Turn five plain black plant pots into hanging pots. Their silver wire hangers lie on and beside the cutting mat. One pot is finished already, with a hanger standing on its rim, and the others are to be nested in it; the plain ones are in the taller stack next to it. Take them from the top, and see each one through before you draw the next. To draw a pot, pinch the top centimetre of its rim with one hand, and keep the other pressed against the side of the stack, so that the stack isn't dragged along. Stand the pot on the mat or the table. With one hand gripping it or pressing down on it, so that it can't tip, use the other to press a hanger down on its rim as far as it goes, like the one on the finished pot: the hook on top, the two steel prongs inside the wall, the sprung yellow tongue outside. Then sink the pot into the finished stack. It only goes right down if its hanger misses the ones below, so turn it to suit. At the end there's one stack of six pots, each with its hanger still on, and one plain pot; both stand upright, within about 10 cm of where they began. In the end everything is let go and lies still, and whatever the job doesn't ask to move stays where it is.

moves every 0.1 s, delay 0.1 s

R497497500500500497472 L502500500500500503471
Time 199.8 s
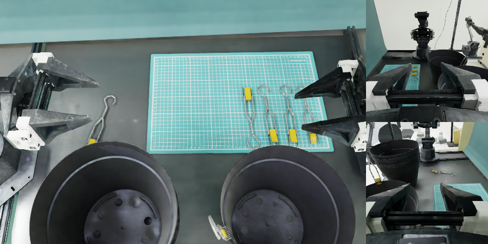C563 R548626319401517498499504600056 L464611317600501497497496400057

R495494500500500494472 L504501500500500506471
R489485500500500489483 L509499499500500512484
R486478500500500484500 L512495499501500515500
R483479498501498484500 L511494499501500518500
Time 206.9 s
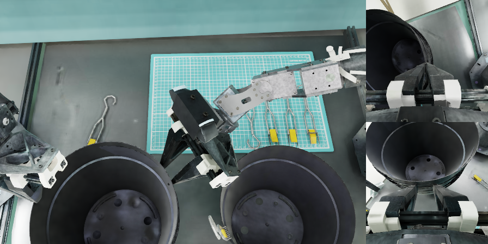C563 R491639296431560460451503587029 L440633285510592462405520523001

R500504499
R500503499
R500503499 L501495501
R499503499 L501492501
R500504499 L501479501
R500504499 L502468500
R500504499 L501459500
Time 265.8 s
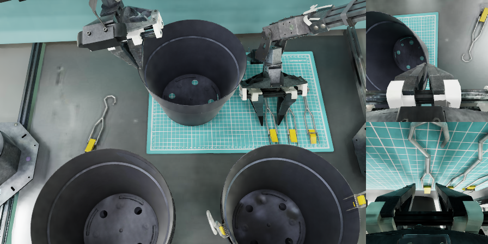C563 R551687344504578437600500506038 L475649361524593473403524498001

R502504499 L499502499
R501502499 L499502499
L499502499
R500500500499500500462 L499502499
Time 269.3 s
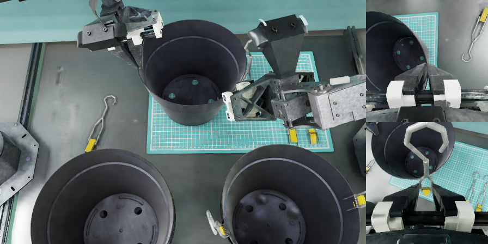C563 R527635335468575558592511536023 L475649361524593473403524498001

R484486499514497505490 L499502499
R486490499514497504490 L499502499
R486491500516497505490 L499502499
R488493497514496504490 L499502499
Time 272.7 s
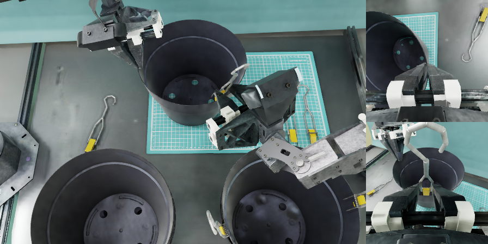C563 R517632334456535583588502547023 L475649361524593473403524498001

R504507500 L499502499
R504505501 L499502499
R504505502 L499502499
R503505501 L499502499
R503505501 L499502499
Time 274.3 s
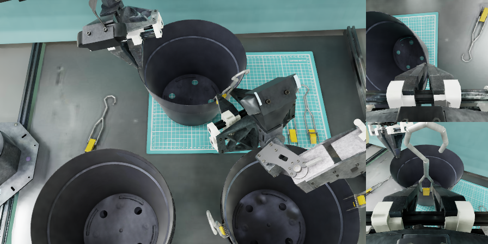C563 R518636334457535583589501546023 L475649361524593473403524498001

R498512503 L499502499
R499511502 L499502499
R499510502
R500511502
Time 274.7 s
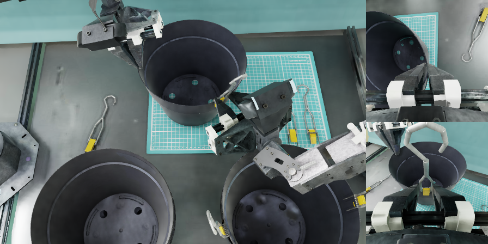C563 R517639334456534583589501546023 L475649361524593472403525498001

R500512503 L499502499
R500512503 L499502499
R500512503498501497490
R500511503497501497490
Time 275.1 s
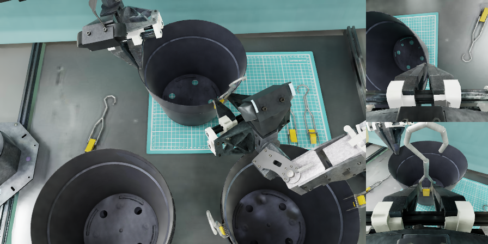C563 R517640335456533583589502546023 L475649361524593472403525498001

R500510503496501496490
R500509503494501496490
R500507502495501497490 L499502499
R500507502496501498490 L499502499
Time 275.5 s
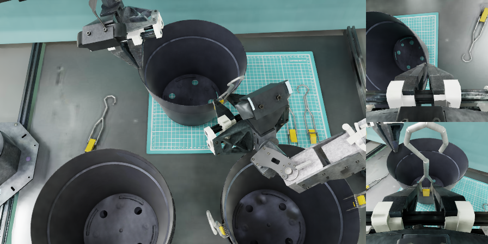C563 R517641335457536583589501546023 L475649361524593472403525498001

R500507501497501498490 L499502499
R500507501497501498490 L499502499
R500507502497501498490
R500507502498501498490
R500507502497501498490
R500507502497501498490
R500507502497501498490
R500506502497501498490
R500506501498501498490
R500506501498501498490 L499502499
R500507501498501498490
R500506501498501498517
R500505501498501498517 L499502499
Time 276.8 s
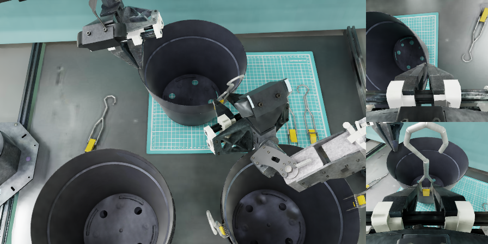C563 R517642335457537582589501546023 L475649361524593472403525498001

R502502498498501498513 L499502499
R503493496
R509489490498499501500 L499500499500500500528
R515487484496497502500 L499498499500500500528
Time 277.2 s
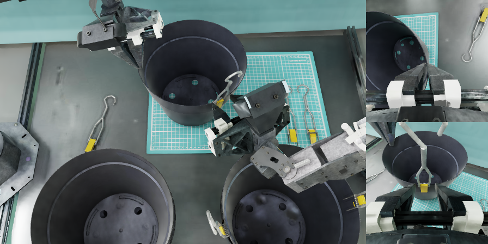C563 R518644335460541582590499544038 L475649361524593472403524498005

R523491490492495503500 L498490498500499500519
R527497500488494503500 L497482497500498500500
R526500514486494502500 L497476487498492499500
R523500523485495501500 L497472479497488499500
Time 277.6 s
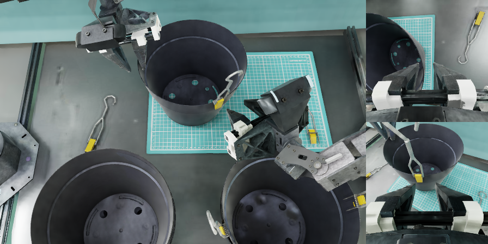C563 R526643332454549574587506550038 L473649360522593471402521495028

R517500528487497500500 L498475471496485499500
R513500528488498500500 L497480468495484500500
R509499527490498499500 L498483468494482500500
R506498527490498499500 L498484468494481500500
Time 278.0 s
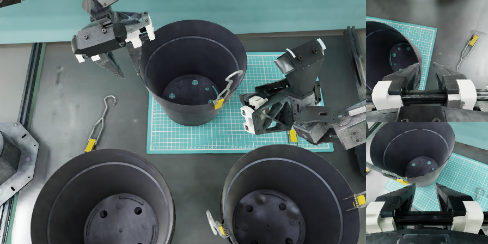C563 R532643340452560563585514551038 L471643350525592470405517475028

R504499527491499499500 L498484469495481501500
R502498526491500499500 L498485470495482501500
R501498525492500499500 L498486472495482500500
R499495524492500500500 L498487473494482500500
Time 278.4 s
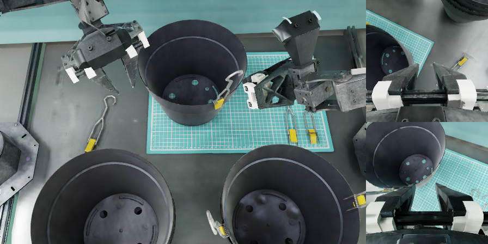C563 R534645350454569556585516550038 L470640340527591470413510451028

R496492522492501501500 L499487475495483500500
R494491521493501501500 L500488477495484500500
R494492520494501500500 L499489478495483500500
R493494519494501500500 L499489479495483501500
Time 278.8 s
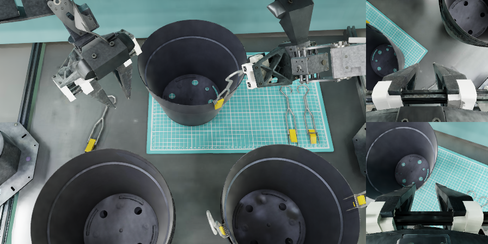C563 R535645357456575550586518548038 L469638331531591471426503433028

R493494519494501500500 L499489479496483501500
R493494519494501500500 L500490480496484501500
R492494519494502500500 L500491481496484500500
R492494518495502500500 L500492482496484500500
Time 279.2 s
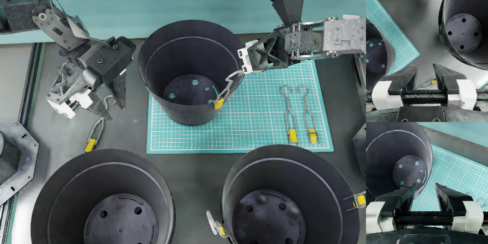C563 R534645363459580544587519545038 L468636324533590472443496418028

R493494517495502500500 L500492484497484500500
R493494515496501500500 L500492485497485500500
R493494515496502500500 L500493486497485501500
R493494515496502500500 L500493486496485500500
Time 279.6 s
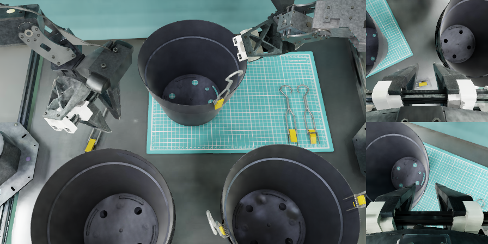C563 R533645368463584540589520542038 L467635318535590475462490408028

R492494515496502500500 L500494486496485500500
R493493515496502500500 L501494487497485500500
R494494511 L501495491498491499500
R494494509499501501500 L502495492499492499500
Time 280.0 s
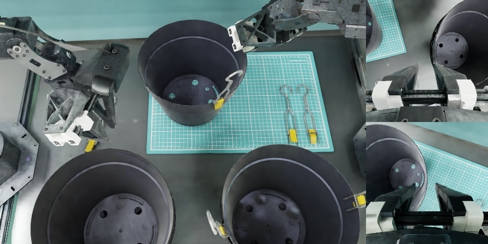C563 R532645372466587536590519539038 L466635314536591478480484403028

R494494509499500501500 L502495493498491499500
R494494508499500501500 L502495493498491499500
R495493508 L501495493498491499500
R496492507500501501500 L501495493498490500500
